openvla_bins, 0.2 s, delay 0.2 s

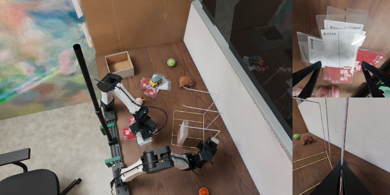R 385 242 1133, 60 -58 55, 79 53 -31, 3. L -33 213 1273, -2 51 86, -89 39 -25, 91. Camera 1240, 0 -52 -85

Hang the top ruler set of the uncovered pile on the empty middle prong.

128 128 128 128 128 128 0 129 132 134 129 127 126 255
